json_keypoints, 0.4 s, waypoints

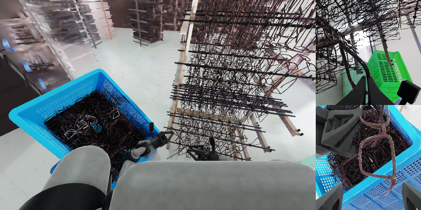R 311 -121 637, 48 86 -16, 60 -45 -65, 60. L 390 -25 672, 53 -85 -3, -27 -20 94, 2. Base. Camera 66 60 1238, 70 0 -72, 0 -100 0
{"right": {"points": [253.9, -225.0, 656.1, 287.1, -103.2, 663.1, 335.3, -139.4, 610.9]}, "left": {"points": [325.8, 76.3, 675.9, 386.7, -27.4, 682.9, 392.7, -22.9, 662.0]}, "base": [0.0, 0.0, 0.000]}

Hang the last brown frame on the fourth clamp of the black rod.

{"right": {"points": [279.0, -193.2, 654.2, 312.0, -71.2, 661.4, 360.6, -107.7, 608.8]}, "left": {"points": [325.5, 76.2, 676.4, 387.1, -27.1, 681.8, 392.5, -22.9, 663.0]}}
